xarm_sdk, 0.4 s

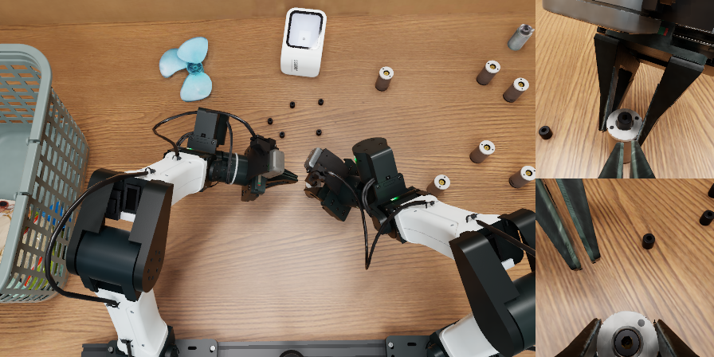R 321 -36 45, 37 64 -67, 87 -50 1, 30. L 322 9 82, -6 -93 -37, -100 5 3, 3. Camera 33 29 902, 33 3 -94, -1 -100 -4
right.set_servo_cartesian([320.6, -36.4, 45.5, 179.4, -47.7, 60.5])
right.set_gripper_position(269)
left.set_servo_cartesian([321.7, 8.9, 81.7, 175.2, -68.4, -88.4])
left.set_gripper_position(23)

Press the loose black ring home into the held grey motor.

right.set_gripper_position(162)
left.set_servo_cartesian([321.9, -1.3, 82.2, 174.3, -68.3, -87.3])
left.set_gripper_position(17)
